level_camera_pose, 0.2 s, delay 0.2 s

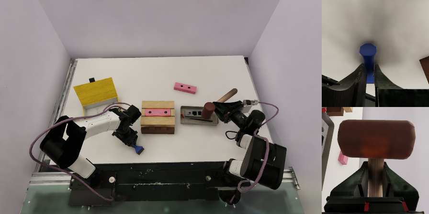R 254 777 479, -55 8 83, -3 -100 8, 25. L -148 926 348, -4 100 4, 62 -1 78, 14. Camera 944, 0 85 52, 100 0 0
R564694370445508583497400508025 L463732337496600504562499578014

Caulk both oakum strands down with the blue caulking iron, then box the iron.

R563694370445508583497400508001 L465714337495600508561496579000
